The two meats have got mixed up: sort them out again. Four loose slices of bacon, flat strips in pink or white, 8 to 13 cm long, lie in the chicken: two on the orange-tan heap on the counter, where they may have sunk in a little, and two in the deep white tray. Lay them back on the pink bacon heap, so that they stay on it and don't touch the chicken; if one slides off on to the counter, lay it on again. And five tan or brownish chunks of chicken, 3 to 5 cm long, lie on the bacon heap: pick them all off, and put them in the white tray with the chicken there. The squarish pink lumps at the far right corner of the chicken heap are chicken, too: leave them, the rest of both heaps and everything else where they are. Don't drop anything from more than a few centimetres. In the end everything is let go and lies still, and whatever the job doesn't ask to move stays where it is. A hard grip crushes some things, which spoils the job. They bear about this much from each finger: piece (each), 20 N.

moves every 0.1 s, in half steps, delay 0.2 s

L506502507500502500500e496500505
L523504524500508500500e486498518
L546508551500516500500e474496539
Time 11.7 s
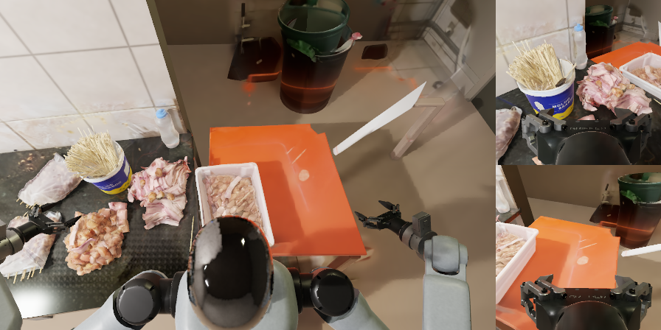C560 R603739350465559572591503542102e607701209 L345734344537556574588503453102e368708219

L572510572498524499500e462492558
L596512584497532501500e454486576
L612512591496538505500e451478590
L628514590495542507500e449466605
L639516584494544510500e454454613
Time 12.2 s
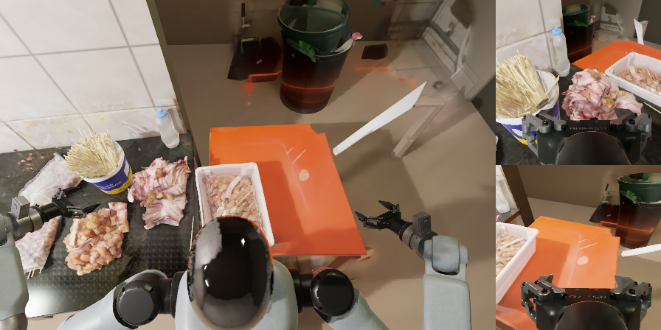C560 R603739350465559572591503542102e607701209 L362736360551558564577503436102e360705232

L639522571490544513500e461442622
L639522556490546520500e471428626
L624526539488544523500e484412625
L609528524487542527500e498400622
L584534512487538532500e514390616
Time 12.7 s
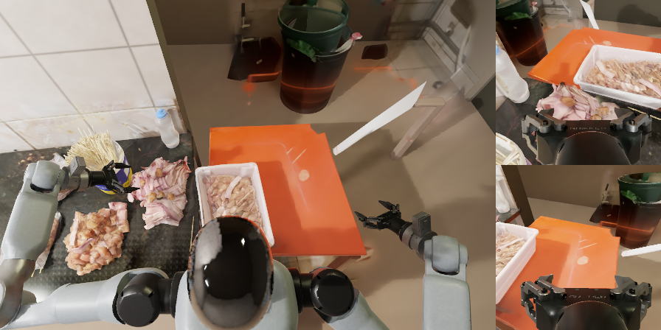C560 R603739350465559572591503542102e607701209 L393741378562568539549505413102e350693259

L551530503487534538500e528378602
L524526494488530540500e541376590
L499520493490524541500e554378574
L473512491490518541500e563382558
L456502491492512540500e568388545
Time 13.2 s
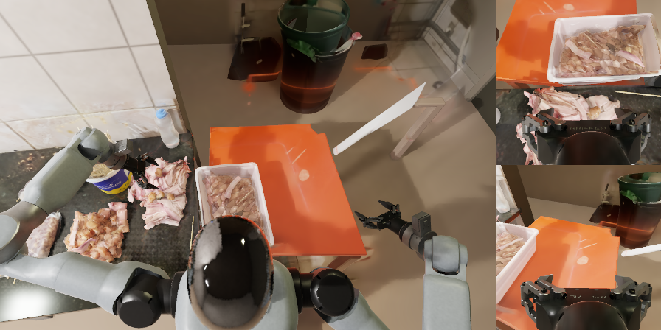C560 R603739350465559572591503542102e607701209 L412748381547588510516503401102e355663288

L442492494495508539500e570398530
L438482494495506535500e567412521
L441476496496504531500e561428514
L444476499498500525500e552442506
L458478498501500518500e540458501
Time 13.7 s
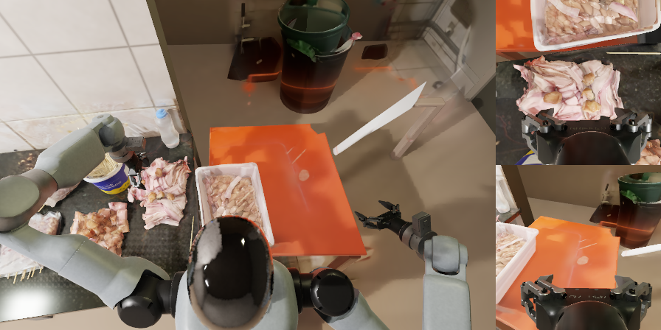C560 R603739350465559572591503542102e607701209 L401748379514599500504499400102e372636299

L475486498500500511500e522476498
L492494499e508492501
hold
hold
hold
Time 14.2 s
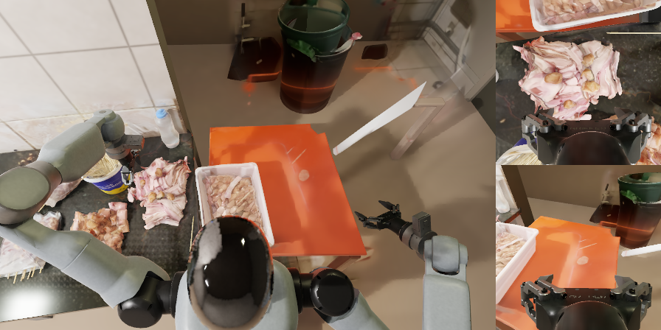C560 R603739350465559572591503542102e607701209 L392744379500600499503499400102e381627300

hold
L507508499500508500500
L514516497500516500500
L528528494500526500488
L537534493500534500488
L543536489499536497483
L541536490499536497489
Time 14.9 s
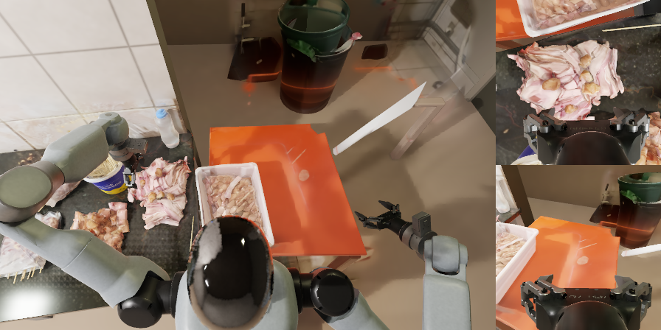C560 R603739350465559572591503542102e607701209 L395747379499600500489500401096e381627301

L539536490500536500486
L541536490500536500490
L541534490498538499486
L539534490498536499490
L536532491501536498486
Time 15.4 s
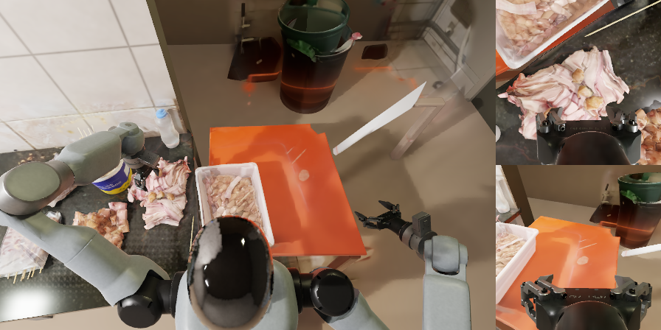C560 R603739350465559572591503542102e607701209 L404756377499600500457500410073e382629306

L534532490501536498490
L532530491498536499486
L529528492498536499490
L521526496501520498494
L516526493
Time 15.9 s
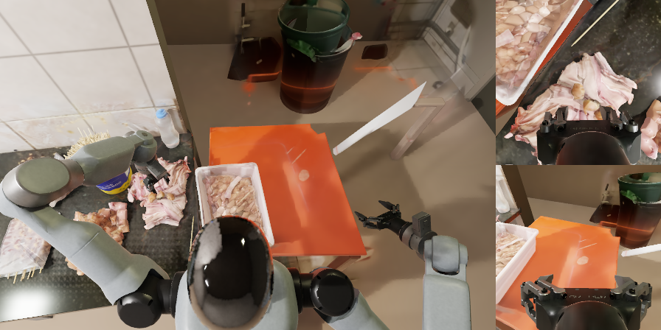C560 R603739350465559572591503542102e607701209 L411764376499600500430499429053e384631311

L510522496
L510518497
L509514499
L509512499
L507512499
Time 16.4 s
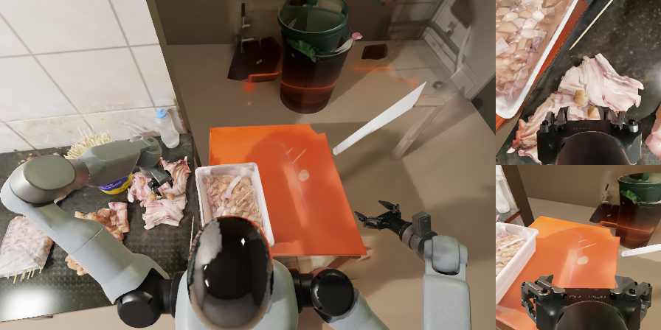C560 R603739350465559572591503542102e607701209 L414770375500600500426500432050e384633314

L507512499
L508512497
L507506499
L505502498
L504500500
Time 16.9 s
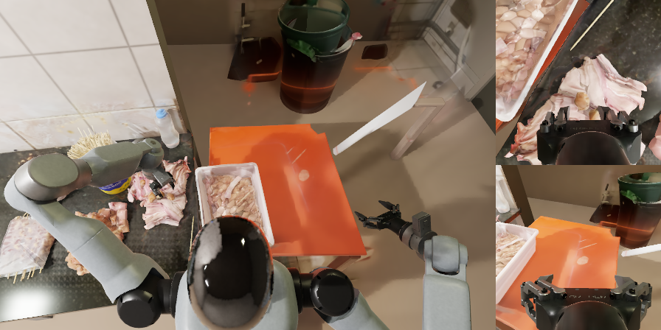C560 R603739350465559572591503542102e607701209 L415772375500600500426500432050e385634315

L504500500
L504500500
L504500500
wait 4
L502506501
L502510501
L500510500
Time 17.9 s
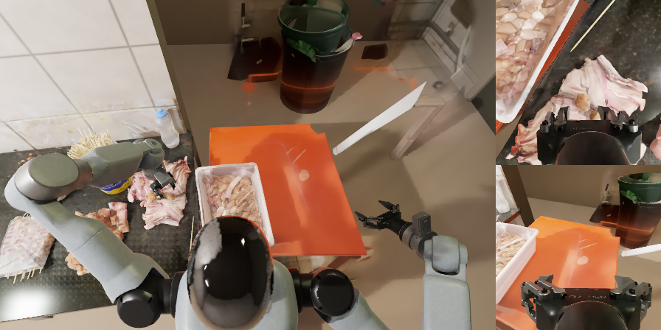C560 R603739350465559572591503542102e607701209 L415772375500600500426500433050e385634316

L500510500497500501495
L501512503497500501495
L499510502
L499510502
L499512502
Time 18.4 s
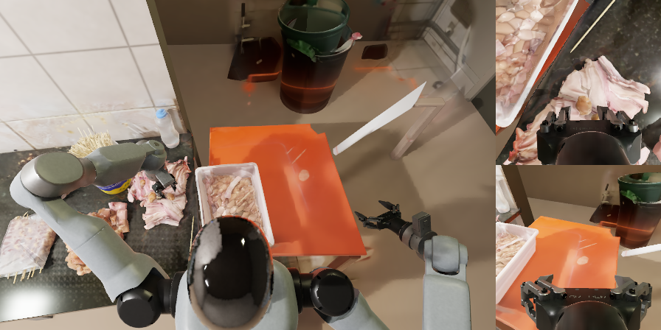C560 R603739350465559572591503542102e607701209 L416775375499600499426499433046e386636318

L497510503
L497510503
L497510503
L497510501
L499510504
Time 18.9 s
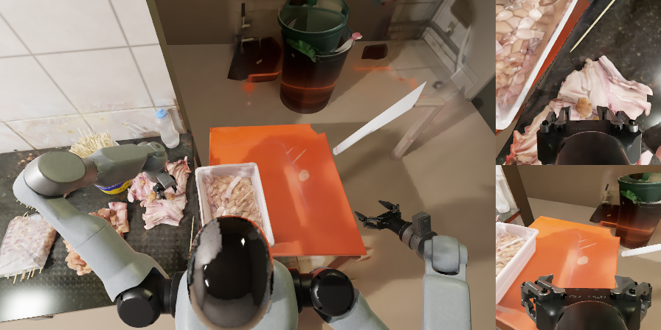C560 R603739350465559572591503542102e607701209 L416778375500600499426499433045e386637319

L499512504
L499510504
L500500500
L500500500
hold
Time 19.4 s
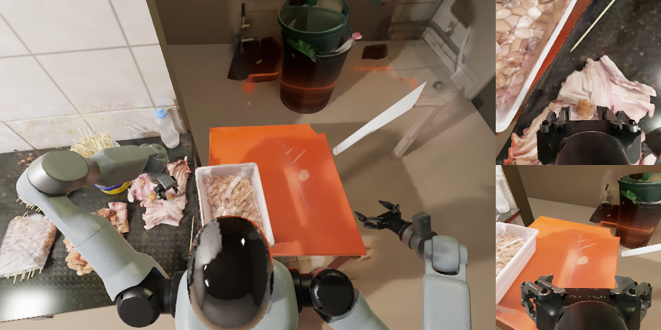C560 R603739350465559572591503542102e607701209 L416781375500600499426499433045e386638321

hold
L498498499500500500495
L498496499500500500495
L500496500500500500494
L498496499500500500494
L498498499500500500494
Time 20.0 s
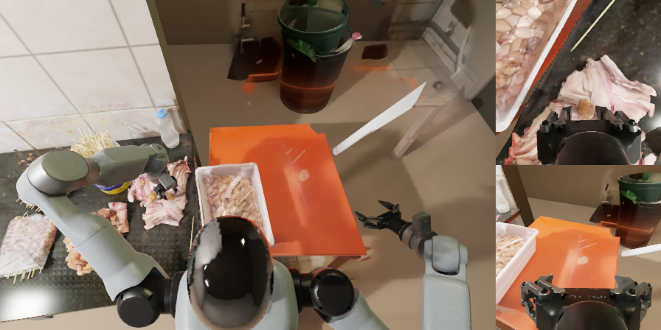C560 R603739350465559572591503542102e607701209 L417780375499600499426499433041e386638321

L500498500500500500494
L501500498498500499494
L501500498500500500494
L499500502500500500494
L500500500500500500494
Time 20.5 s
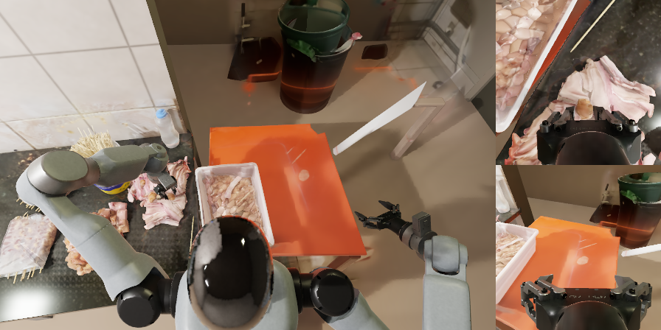C560 R603739350465559572591503542102e607701209 L417780375499600499426499433031e386638321

L500498500500500500494
L499500502500500500494
L499500502500500500495
L500500500500500500507
L500496500
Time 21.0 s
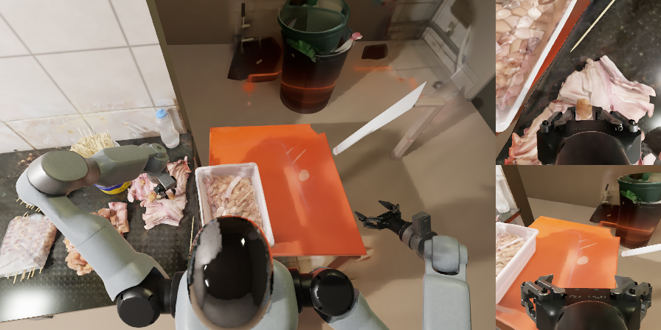C560 R603739350465559572591503542102e607701209 L417780375499600499426499433027e386638321

L500494500
L500484500
L501476498
L501456498
L500440496
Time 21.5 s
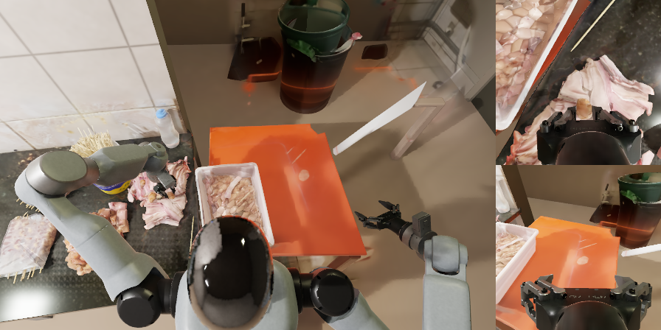C560 R603739350465559572591503542102e607701209 L416778375499600499426499433027e386637320

L500460500
L499490497
L498502495
L498502495
L498502495
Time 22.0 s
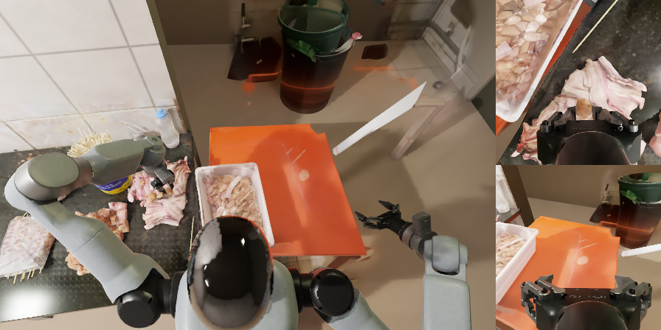C560 R603739350465559572591503542102e607701209 L417769376499600500426499433027e386633315

L497502497
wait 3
L503482499
L504464500
L530470512
L553488517
L567502521
L567512521
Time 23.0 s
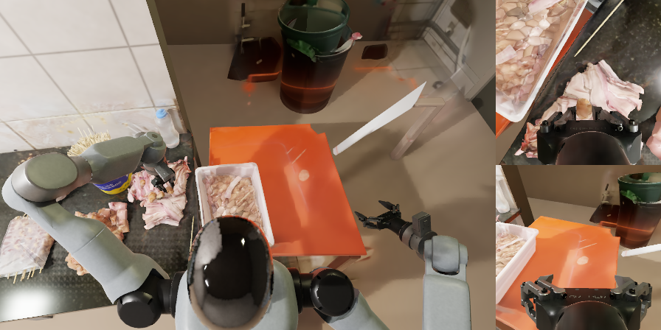C560 R603739350465559572591503542102e607701209 L420765375500600499426499433027e387631315

L569516521
L543510517
L545510518
L558514521
L575516524
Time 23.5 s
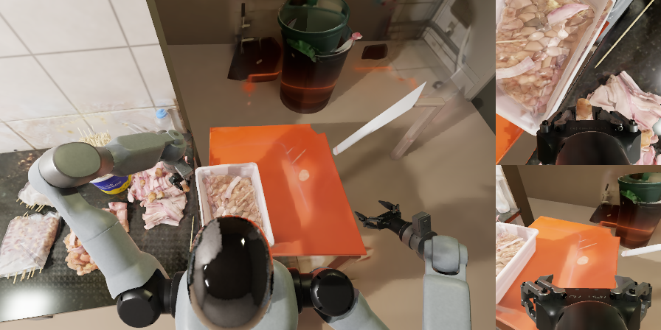C560 R603739350465559572591503542102e607701209 L434768379499600498426498433027e397632324

L543510517
L543514517
L556522521
L569526521
L555534520
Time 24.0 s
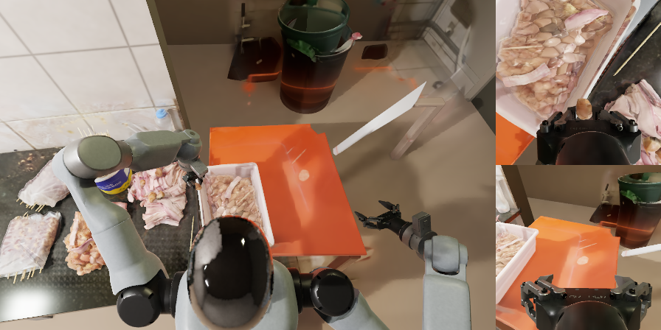C560 R603739350465559572591503542102e607701209 L447772382499600498426498433027e405635331

L545544518
L529560509e510548534
L519568507e500556532
L513558505
L510550506
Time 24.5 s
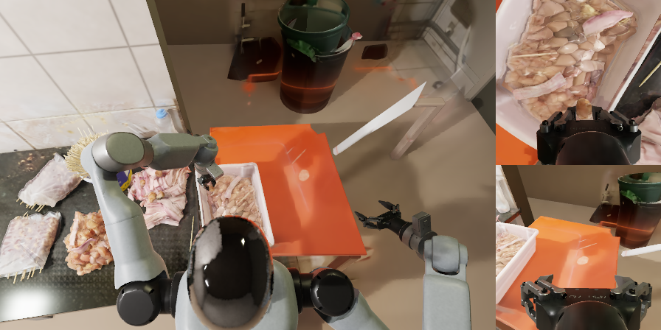C560 R603739350465559572591503542102e607701209 L458784385499600499426498433027e413643340

L510550508
L505542504e494536515
L500526504e486530507
L504510506503498499516
L504502506503500499516
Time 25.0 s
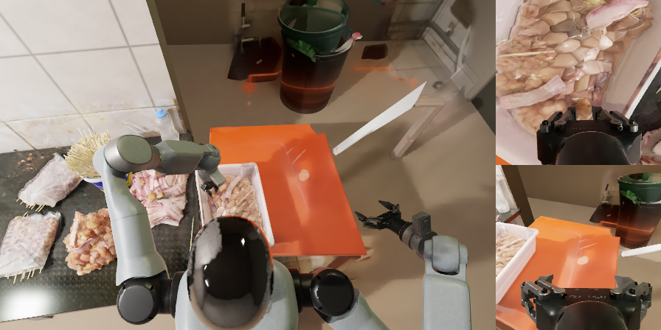C560 R603739350465559572591503542102e607701209 L459796385499600499426498433027e414653345

L503500503501500498511
hold
L504500501
L506500500
L504500500
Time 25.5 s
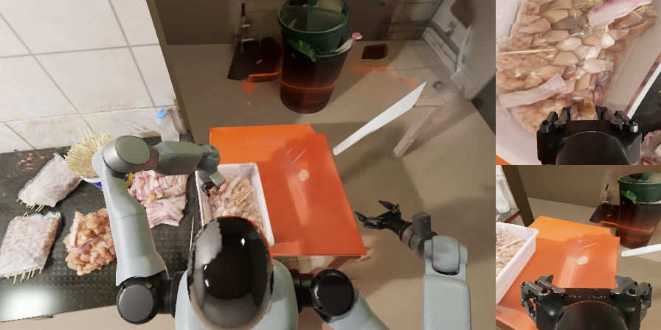C560 R603739350465559572591503542102e607701209 L459797386499600499426499433042e412655345

L502488501
L502476501
L502452501
L500436500
L500458500
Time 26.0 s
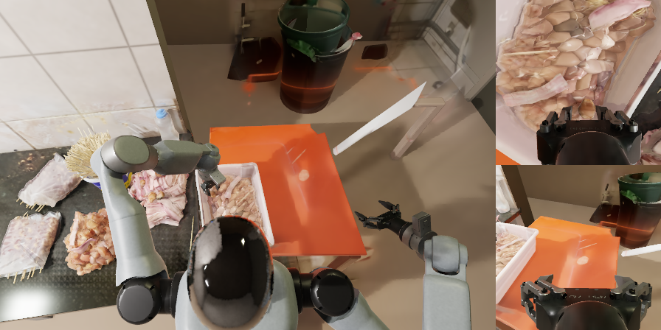C560 R603739350465559572591503542102e607701209 L459795386500600500426500433042e412653345

L500486500
L498500495
Le492506499
hold
hold
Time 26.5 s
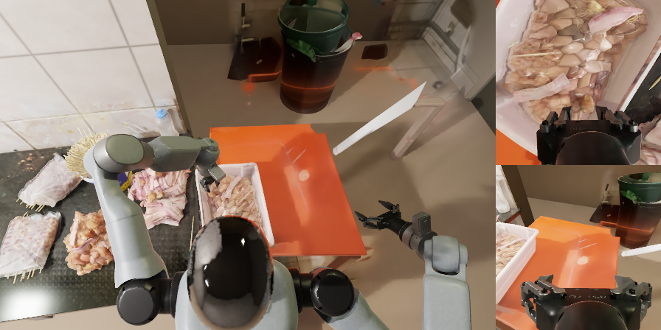C560 R603739350465559572591503542102e607701209 L460787387500600500426500433042e411648342

hold
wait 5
L494482500502502501500
L487464501501504503500
L468448509503506503500
L452446511502508505500
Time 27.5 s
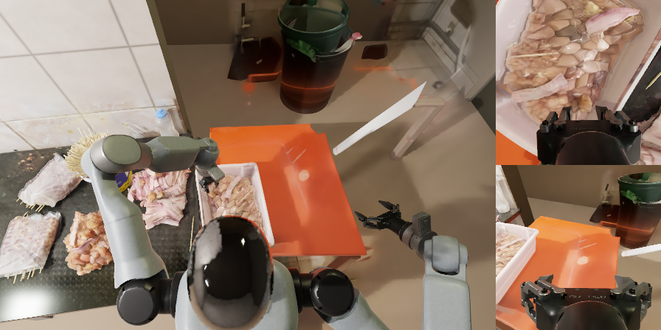C560 R603739350465559572591503542102e607701209 L459785386499600500425499433042e409648341

L428446512504516510500
L417446514507524516500
L423454510505522515500
L434460508504518510500
L435464506504514510500
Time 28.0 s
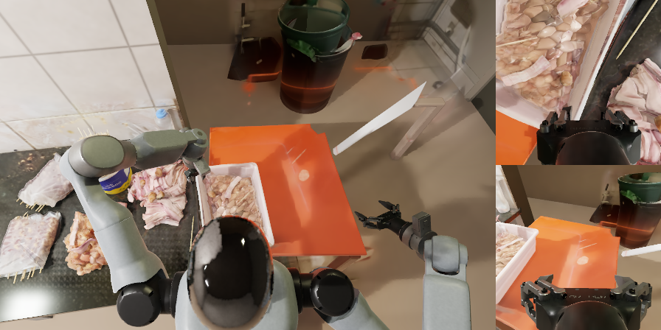C560 R603739350465559572591503542102e607701209 L445772389492600504418495443042e404639334

L434464508504514510500
L439464508503516510500
L436462509503514510500
L462478504502508505500
L462480504504512506505
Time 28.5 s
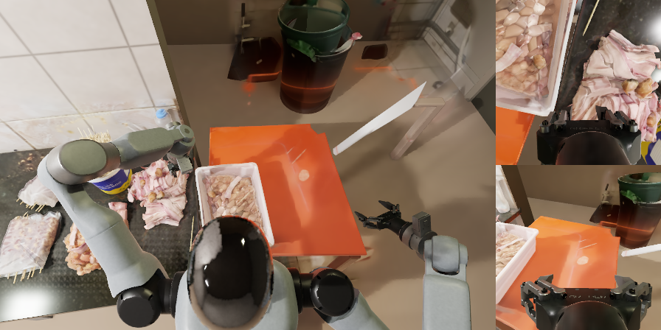C560 R603739350465559572591503542102e607701209 L427762392483598510410488458042e398633325

L446472506504520510505
L448470507504516510500
L457482504503510508500
L460490503500508504500
L462492504501504503500
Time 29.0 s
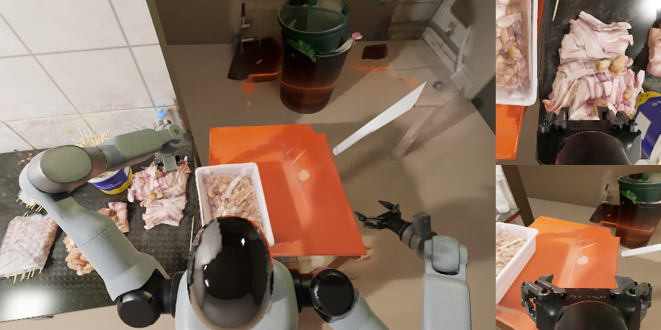C560 R603739350465559572591503542102e607701209 L415755394476596516407482469046e393630319

L469492507502502501500
L483494504
L488504504502502501500
L490508504
L490512498
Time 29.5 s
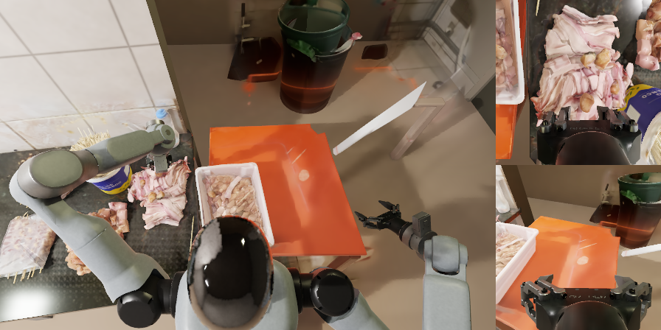C560 R603739350465559572591503542102e607701209 L408754394475595518406480473046e389630316

L492514499499502502500
L491514501
L492514499
L491510501500502500500
L494506500
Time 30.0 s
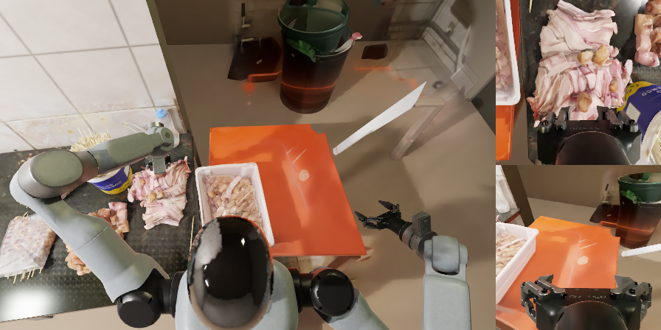C560 R603739350465559572591503542102e607701209 L406757395474595519406479475046e389631316

L499504497
hold
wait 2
L498506499
L496512500
L493512501500498500500
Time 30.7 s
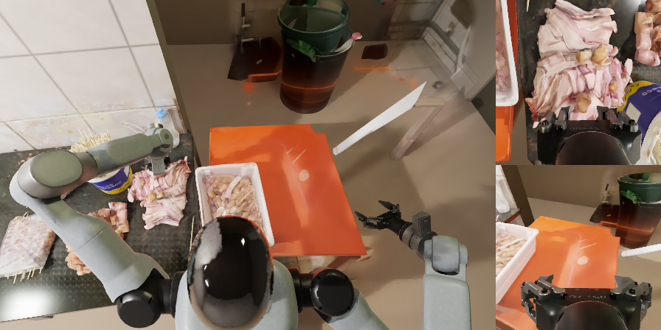C560 R603739350465559572591503542102e607701209 L405758395474595519405479475046e388632316

L494512504
L493510506
L493510506
L493510506
L494512504
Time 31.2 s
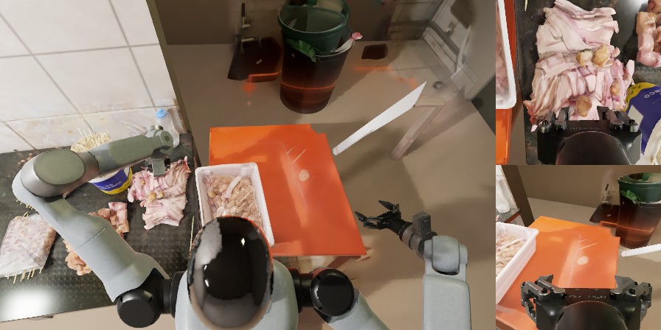C560 R603739350465559572591503542102e607701209 L404761395474595519405479475046e388633318

L494512504
L493510506
L493510506
L493510506
L492512503
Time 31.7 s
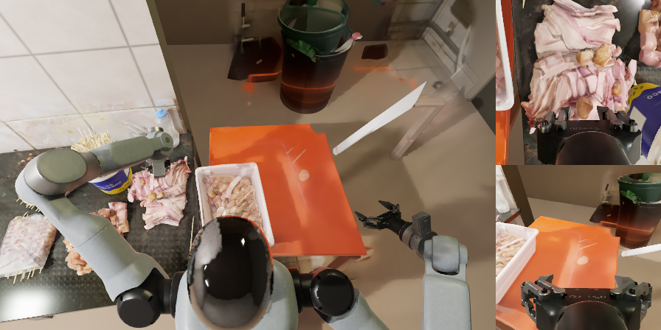C560 R603739350465559572591503542102e607701209 L404764396474595519405479475046e388635319

L491512505
L493510506
L494506504
L500500500
hold
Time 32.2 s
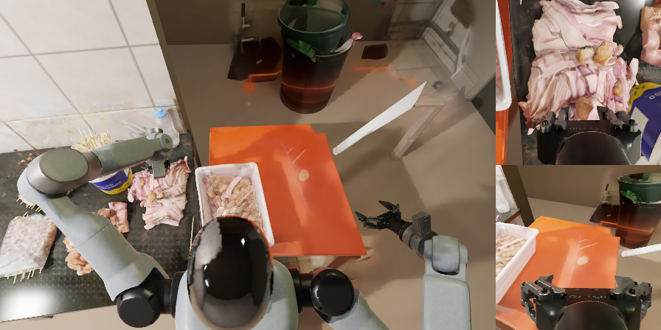C560 R603739350465559572591503542102e607701209 L403766396474595519405480475046e388636320

L500498500
L500496500
L500498500
L501496498500500500495
L501492498500500500495
L500494500500500500494
L497496501500500500494
L498498499500500500494
L497498501500500500494
